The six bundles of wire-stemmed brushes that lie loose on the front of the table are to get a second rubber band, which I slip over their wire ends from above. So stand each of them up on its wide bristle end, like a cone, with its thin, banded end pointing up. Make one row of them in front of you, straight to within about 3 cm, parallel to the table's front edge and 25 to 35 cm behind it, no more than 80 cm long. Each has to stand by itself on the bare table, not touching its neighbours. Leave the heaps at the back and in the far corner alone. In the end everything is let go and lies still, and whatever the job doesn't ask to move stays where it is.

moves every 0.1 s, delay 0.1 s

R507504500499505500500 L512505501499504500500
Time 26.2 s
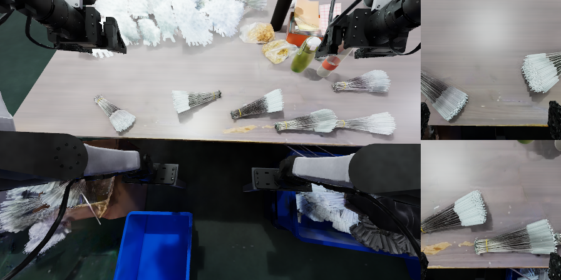C568 R580570334504588547600499493094 L433568342500588547600502496094

R515509500499510500500 L523510502497508501500
R522514499498515500500 L535515502496511501500
R528517499498519500500 L539515503496512501500
R527513500499518500500 L533514504497510501500
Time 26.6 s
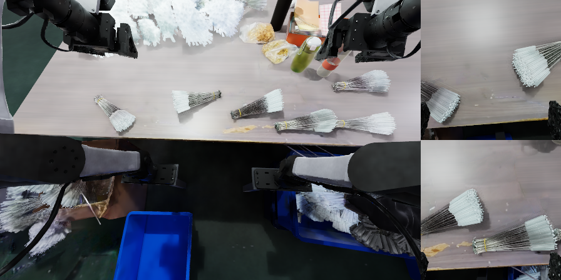C568 R586574334508590543598500482094 L445573341507591542598501481094

R528513500500519500500 L532514505497509501500
R529513500500520499500 L534516505497509501500
R529515500500520499500 L535516505497509501500
R530515500500520499500 L536517505497510501500
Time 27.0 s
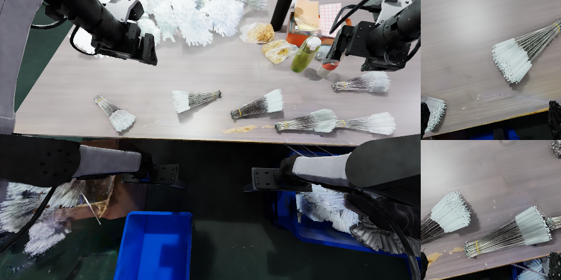C568 R593578334514590541594501465094 L457578342511592537595501468094

R531515499500521499500 L536517505497510502500
R530515499500521499500 L535517505497509502500
R529516499500521500500 L536518505497510502500
R530517499500521500500 L537518504498510502500
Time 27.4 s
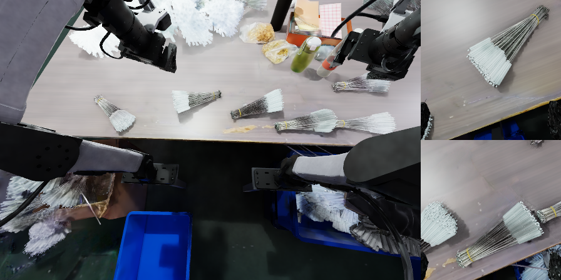C568 R601583333521590537586501449094 L469583342514594531590502455094

R529517499499521500500 L536517503498510501500
R529518498499521499500 L537518503498510501500
R529518498500522499500 L537519503498510502500
R529518496500521499500 L536519503497510502500
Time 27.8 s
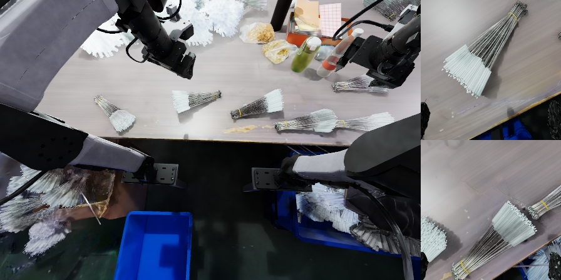C568 R608588333526591532575501434094 L481589342516595526583501444094

R530518496500521499500 L538519502497511502500
R530519496500522500500 L538519502498511502500
R528519496499521500500 L538516502499511501500
R528520495499521500500 L539514502500512500500
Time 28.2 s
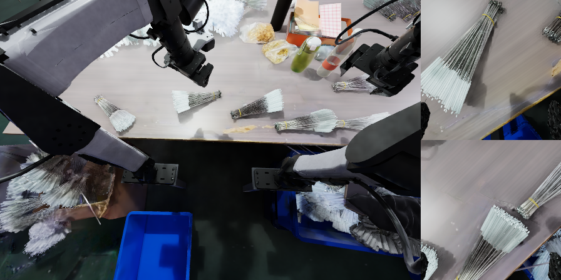C568 R615593332530592527563502423094 L492596341516597520576501435094

R527521494499522500500 L540514503500513500500
R526521493499521499500 L540512503500514500500
R527522492499522499500 L543511503501515500500
R527523491498522499500 L544511502501516499500
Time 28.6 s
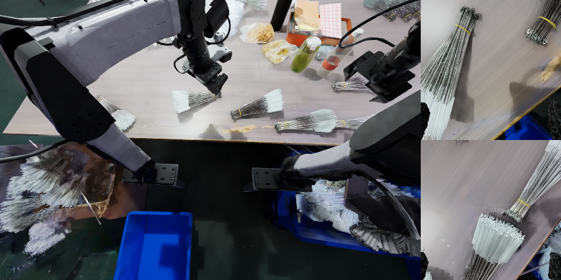C568 R623600331533592520547502412094 L504604340516598515566501425094

R527522491498521500500 L542510501501515499500
R526524490498522500500 L542512500500515499500
R525525490498522500500 L543513500500516498500
R523524489497521499500 L542513499500516498500
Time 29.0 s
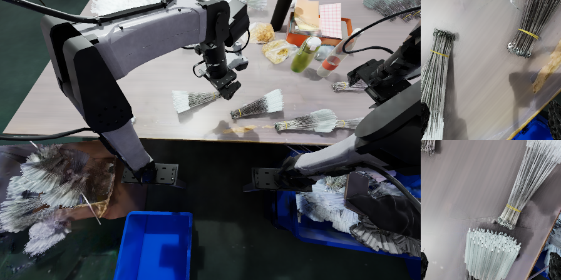C568 R630607329535593512529502404094 L515610340516598512555502417094

R523525489497521499500 L544515497500516497500
R522524488497521499500 L544515496499516497500
R521523487497521499500 L542514496499516496500
R515517489497517499500 L533508497499512496500
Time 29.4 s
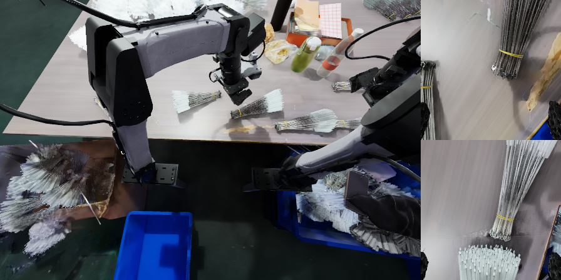C568 R636614328535593505513501401094 L526616339516598510544502410094

R512516489498514499500 L527507496499511496500
R510516489498512499500 L524507496499509496500
R510517489497512499500 L523508496499509496500
R509517489496511499500 L521509496499508497500
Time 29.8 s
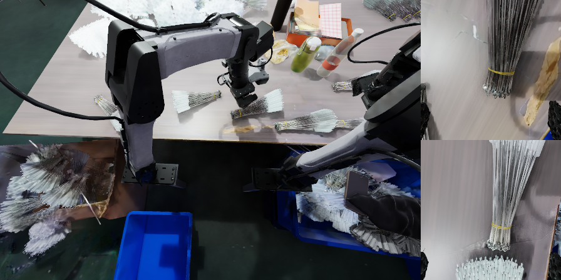C568 R638617327536593503503501400094 L530620339518598509538502407094

R507515490496509499500 L519507496499507497500
R506513489497509499500 L518505496498507497500
R506512489497508499500 L517504496498506497500
R506513489496508499500 L517504496498506497500
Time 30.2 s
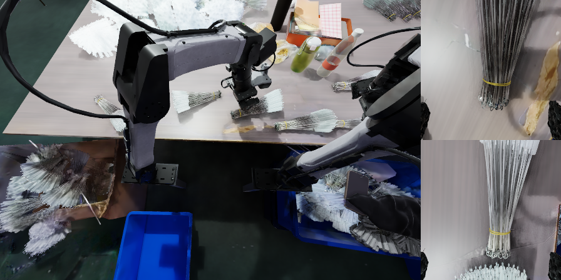C568 R640619326536593501499502400094 L533622339518598509535502406094

R506513490496507499500 L517504496498506496500
R505512490496507500500 L516503496498506496500
R504510490496506500500 L514501496498505497500
R503507490496505500500 L512499496498504497500
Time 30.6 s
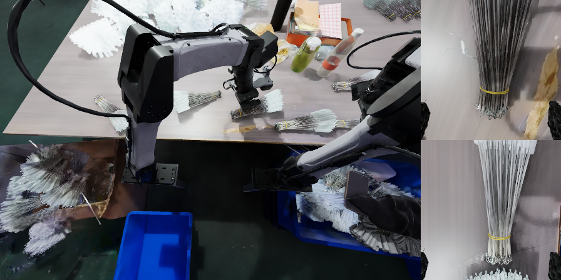C568 R641621326536593500495502400094 L534624338519598509533502406094

R502506491496504499500 L511499496498504497500
R502505491496503499500 L510498496498504497500
R502505491496503499500 L509498496498504497500
R501505492496503500500 L508499496498503498500
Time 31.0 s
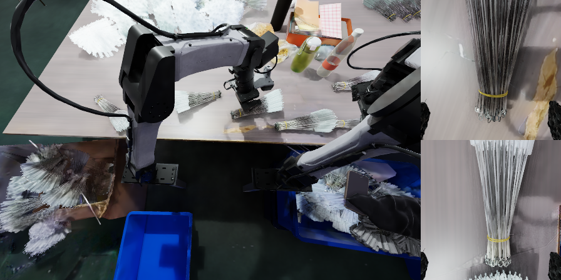C568 R641622325537593498493500400094 L536623338521598508531501405094

R501504493497502500500 L505499497
R500503495 L502500498
R499501497
L498501499
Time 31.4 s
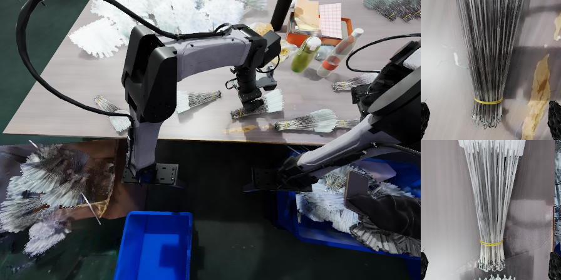C568 R642623324537593495492498400094 L538623338522597506529500404094

L498501499
L498501499
L498501499
L498501500
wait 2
R505513498 L504514502501501497500
R511527497500498501500 L510527504502502493500
R512529497 L509531503502503493500
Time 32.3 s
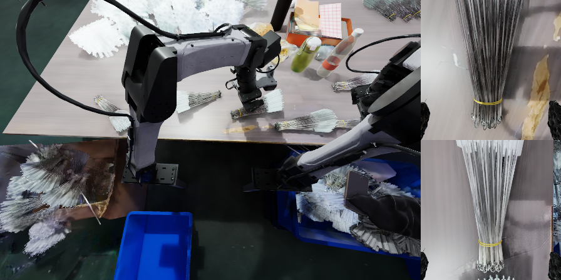C568 R642627322535593493490496401094 L538628337523597506528499404094

R515531501501497500500 L511532504503503491500
R517527507503495498500 L515528507504503489500
R515524509504495498500 L514526507504503490500
R512523509504495498500 L513523507503502492500
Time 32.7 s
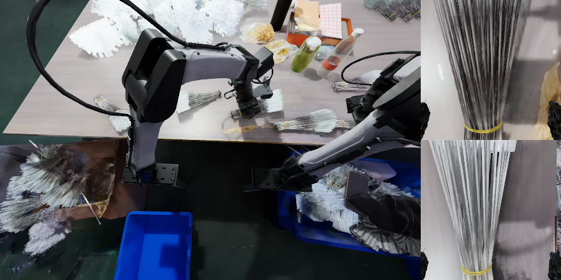C568 R645636320535593491490495401094 L540636337529596506526499403094

R509516510504495499500 L510517506503501494500
R507511511504495499500 L507514505502501496500
R506507510504496499500 L504511503501500497500
R504506509504496500500 L502509502
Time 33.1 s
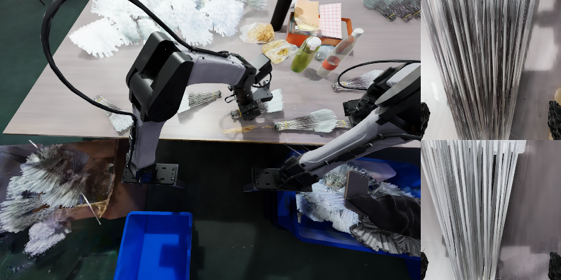C568 R647639320536593492490496401094 L542639338532594508525500403094

R503505507503496500500 L500508501
R502505507503496501500 L499508500
R501505506503496501500 L498508499
R501505506503496501500 L498508499
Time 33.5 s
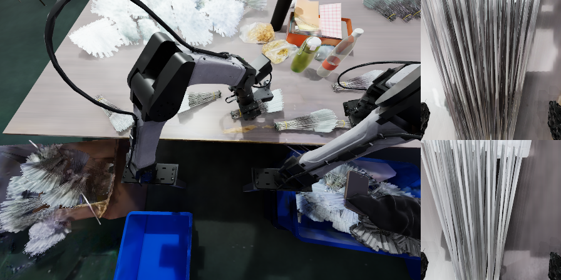C568 R648640321537593493491496401094 L543639339533594509525500403094

R501505506502496501500 L498509499
R501504507502496501500 L498506500
R500503506502497501500 L500503501
R500501505
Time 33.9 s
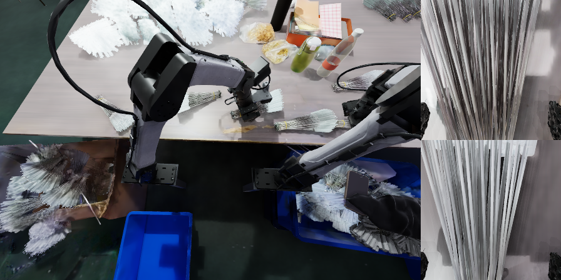C568 R648641322536593495493497400094 L543641338534594508525499403094

R501500503502499500460 L500500501500500500460
R500500502501500500460 L499500501500500500460
R500500500500500500460 L498501501500500500460
R500500499500500500460 L498501500500500500460
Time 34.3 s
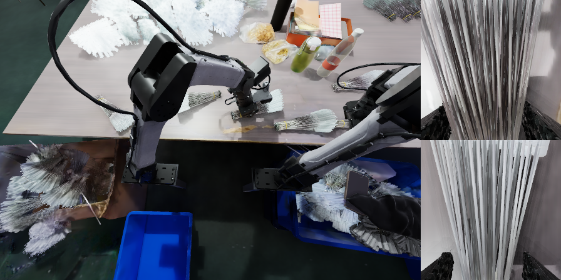C568 R648641322536593497494499400050 L543641338534594508525499403056

R500500499500500500460 L499501500500500500460
R500500499500500500460 L499501500500500501460
R500500499500500500460 L498501500500500501460
R501488502501501501490 L496487501501501502490
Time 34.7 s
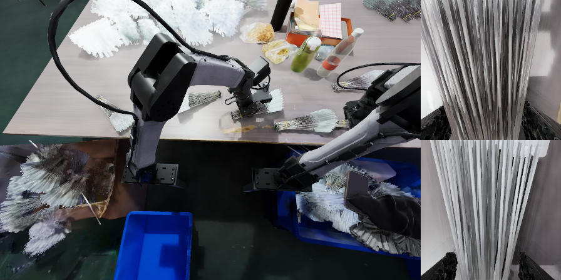C568 R648641322536593497494499400050 L543641338534594508525499403055

R502475505 L493474501502502503490
R504458516506502505490 L482456502505505507490
R507441526510503508490 L472438504508508511490
R501432536514504510490 L458424505511511515490
R496452525510505509490 L467431507511509510490
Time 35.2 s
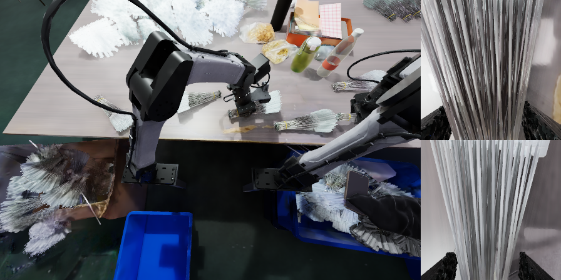C568 R651628329531595504494507400050 L536636337524597505518501402055

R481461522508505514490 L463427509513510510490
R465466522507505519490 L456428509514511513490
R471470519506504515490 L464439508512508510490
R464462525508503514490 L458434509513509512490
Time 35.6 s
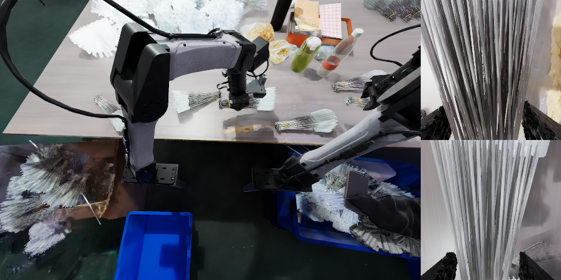C568 R646618336519598511490513401050 L526624338512599509507508401055

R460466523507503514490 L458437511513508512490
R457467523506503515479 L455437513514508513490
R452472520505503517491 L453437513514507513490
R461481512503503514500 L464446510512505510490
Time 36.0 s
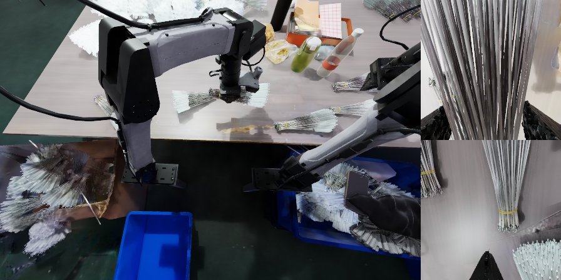C568 R638610344509598519489520403000 L515615341502599514498514401055

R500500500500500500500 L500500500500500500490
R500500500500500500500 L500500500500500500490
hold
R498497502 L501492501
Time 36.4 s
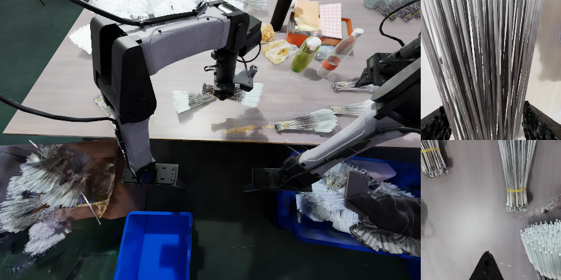C568 R635609345506598520488520403000 L512616342497599514496514401055

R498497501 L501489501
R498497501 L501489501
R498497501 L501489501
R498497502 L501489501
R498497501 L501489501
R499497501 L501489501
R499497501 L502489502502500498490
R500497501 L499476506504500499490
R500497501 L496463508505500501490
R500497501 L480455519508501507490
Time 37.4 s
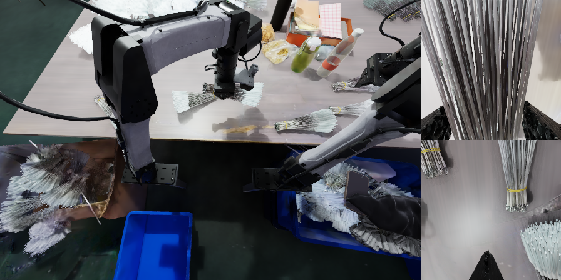C568 R635609345506598520488521403000 L514610343500599516496516401055

R500498501 L462456526510502514490
L445464534512502522490
L436469538512502527490
L441477535511503527490
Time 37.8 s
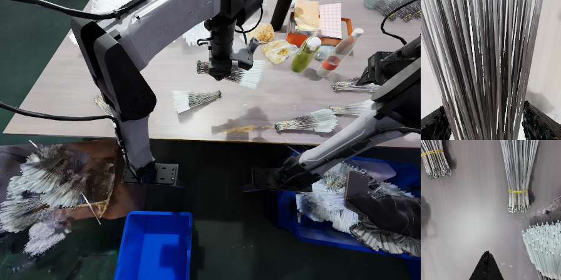C568 R635608345506598521489521403000 L504594353493595530494530405055

L449483532509503525490
L455487529508503524490
L467492523505502519490
L466492524505502519490
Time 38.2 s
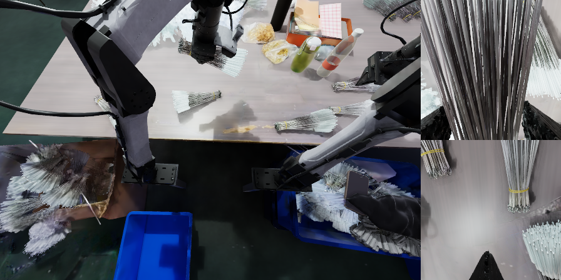C568 R635608345506598521489521403000 L492587362479590539487537408055

L463491526506501520490
L458489529506501522490
L465492525505501519490
L463495525504500521490
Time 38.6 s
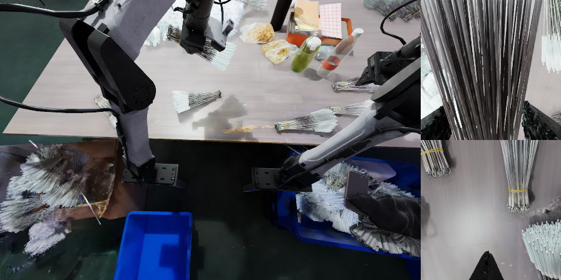C568 R635608345506598520489521403000 L483583368469584544482541410055

L461498524502500523490
L457498526501500525490
L452500527499499527490
L449502526498499528490
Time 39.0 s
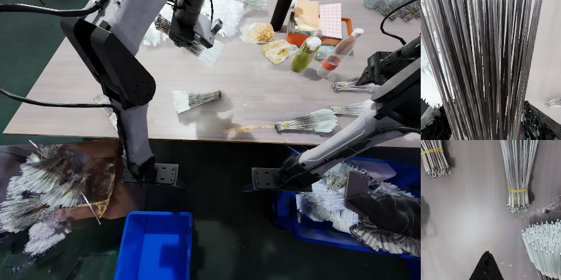C568 R635608345506598520489521403000 L471582375455577545475538411055

L454504523497500527490
L454507521496499528490
L453511521494499529490
L459515520493499527490
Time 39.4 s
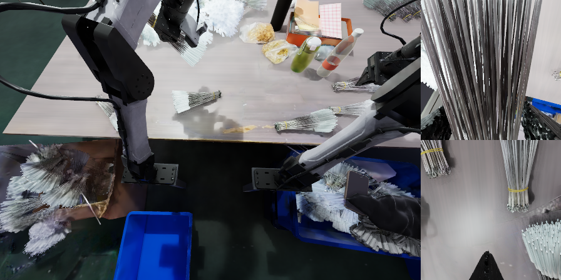C568 R635608345506598520489521403000 L458582380441569542470529409055

L460517517492498527490
L463515514492498526490
L466514511492498525490
L473511509493498521490
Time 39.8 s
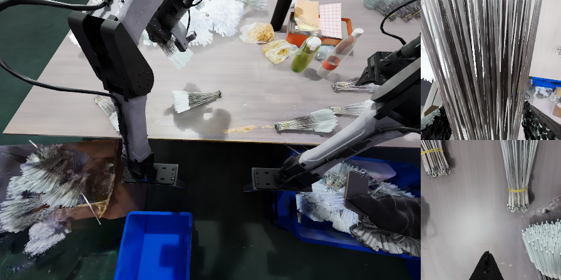C568 R635608345506598520489521403000 L449585383431562537468519407055

L476512506493498520490
L480512505493498519490
L481512504493498518490
L481513503493498517490
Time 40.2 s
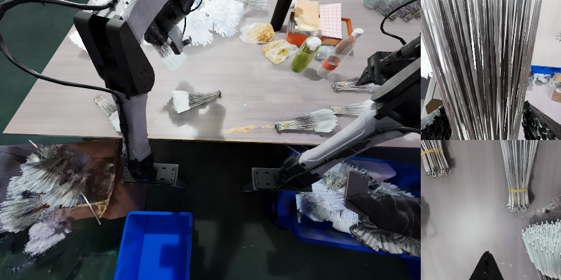C568 R635608345506598520488521403000 L446587385426558535468515406055

L481512501492498517490
L481511500492498517490
L482512501492498517490
L483512500491499517490
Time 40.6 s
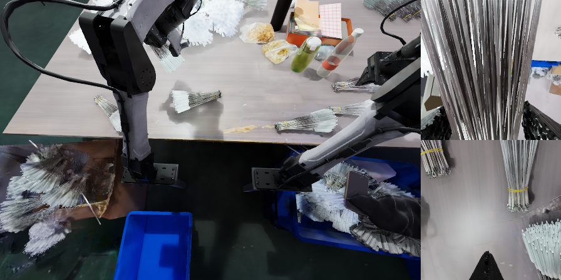C568 R635608345506598520488521403000 L444589385423555532469512406055

L485510499492499515490
L487507498493499514490
L488506497493500513490
L488506497493500513490
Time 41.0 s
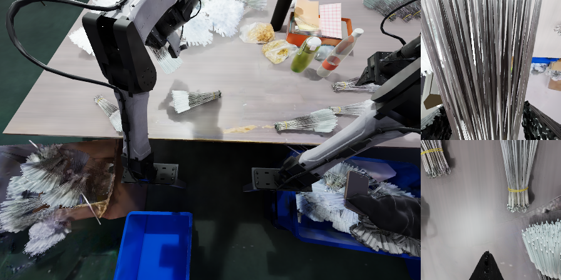C568 R635608345506598520488521403000 L443590386422554531469510405055

L488506497493500513490
L489504498494500512490
L490503499495500511490
L492502499496500509490
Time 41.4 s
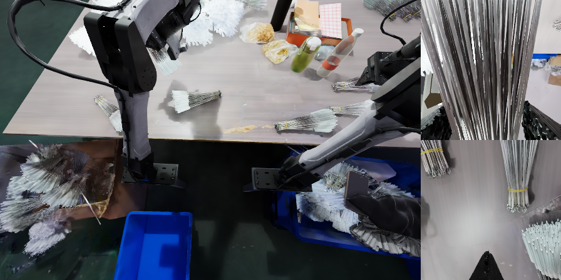C568 R635608345506598520488521403000 L441591385419551529469505405055

L495500499497500507490
L497497499499500504490
L499497499
L500497499
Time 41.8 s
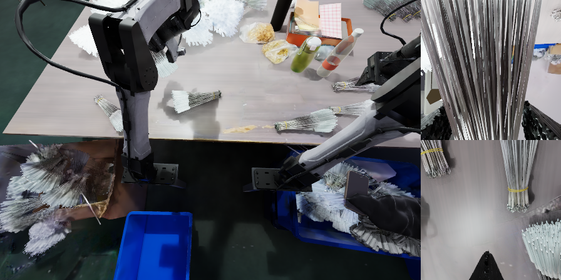C568 R635608345506598520488521403000 L439592385416546528469501405055

hold
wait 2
L501512500500499500490
L501524501
L501535501500497500490
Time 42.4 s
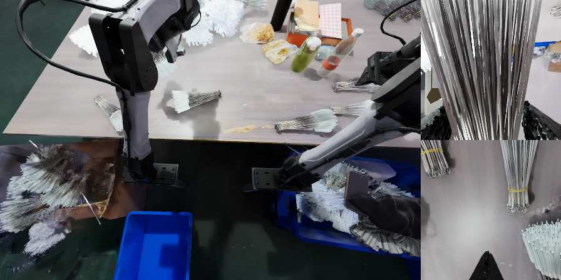C568 R635608345506598520488521403000 L439594384415546527469497405055

L502538504502497499490
L503530506505497498490
L503525506505497498490
L503515506505498498490
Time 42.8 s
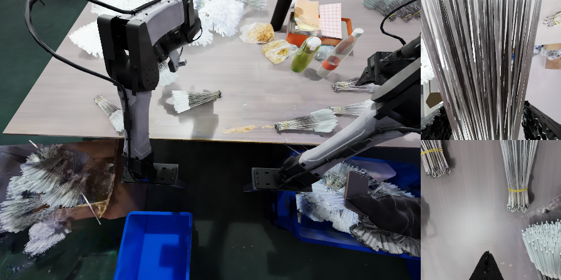C568 R635608345506598520488521403000 L439603384414545524471494405055

L502510505505498498490
L502507504504499498490
L502506503504499499490
L502506503503499499490
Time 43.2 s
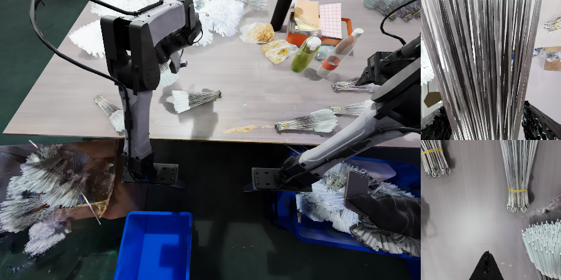C568 R635608345506598520488521403000 L439604384414545524471496404055

L502505503503499499490
R500500500500500500540 L502504503503499499537
R500500500500500500540 L501503502502499499537
R500500500500500500540 L501502501501500499530
